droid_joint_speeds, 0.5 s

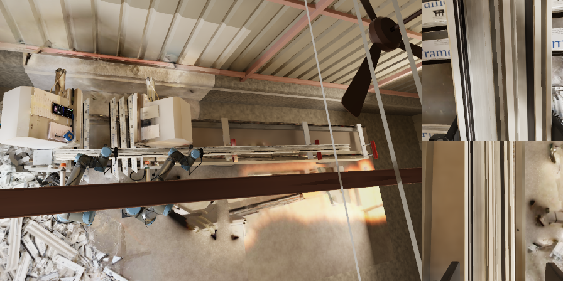R joints -127 -104 -85 -66 91 54, 444 -752 393, 20 -17 -97, -98 0 -20, 87. L joints -109 -95 -109 -59 94 73, 467 -30 294, 13 0 -99, -99 3 -13, 83. Camera -2 -2 2652, 22 -39 -90, -9 -92 38

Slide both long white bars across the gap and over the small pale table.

[0.00, 0.00, 0.00, 0.00, 0.00, 0.00, 0.00, 0.12, 0.07, -0.07, 0.01, -0.02, 0.10, 0.50]
